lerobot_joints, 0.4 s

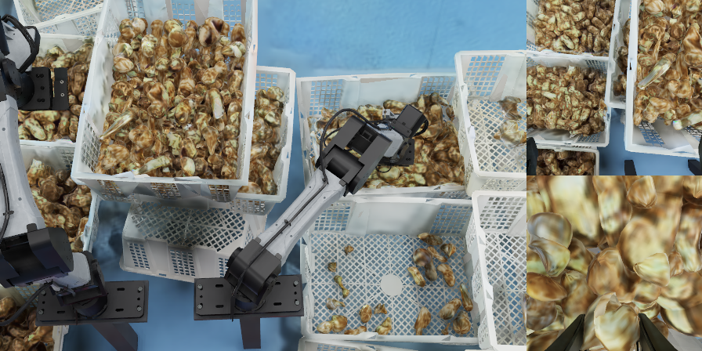R joints -42 179 127 -14 -1 -34, 429 -535 131, 31 -26 -92, -17 -96 21, 32. L joints 13 77 99 -83 6 11, 276 197 702, 49 1 -87, 1 -100 -1, 98. Camera -352 -164 1627, 44 -2 -90, -4 -100 0
{"right_j1.pos": -42.2, "right_j2.pos": 179.2, "right_j3.pos": 126.7, "right_j4.pos": -14.0, "right_j5.pos": -1.2, "right_j6.pos": -33.9, "right_grip.pos": 32, "left_j1.pos": 13.4, "left_j2.pos": 76.8, "left_j3.pos": 98.9, "left_j4.pos": -83.5, "left_j5.pos": 5.7, "left_j6.pos": 11.5, "left_grip.pos": 100}

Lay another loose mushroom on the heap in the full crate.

{"right_j1.pos": -41.6, "right_j2.pos": 182.2, "right_j3.pos": 128.2, "right_j4.pos": -13.6, "right_j5.pos": 0.0, "right_j6.pos": -33.7, "right_grip.pos": 29, "left_j1.pos": 13.4, "left_j2.pos": 76.8, "left_j3.pos": 98.9, "left_j4.pos": -83.5, "left_j5.pos": 5.7, "left_j6.pos": 11.5, "left_grip.pos": 100}
